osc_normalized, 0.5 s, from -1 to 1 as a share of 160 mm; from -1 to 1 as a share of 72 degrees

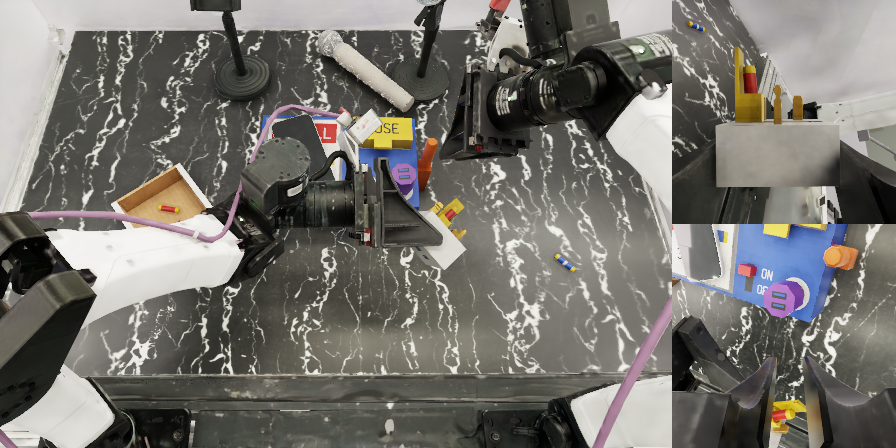R 339 -153 220, 42 40 -81, 16 -92 -37, 21. L 231 -107 195, 7 -99 -8, -43 -10 90, 72. Camera -2 1 717, 42 0 -91, 0 -100 0

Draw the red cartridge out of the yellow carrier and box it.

[-0.040, 0.030, -0.071, 0.051, 0.204, -0.296, 0.63, -0.073, -0.006, 0.050, -0.013, -0.004, -0.030, 0.32]
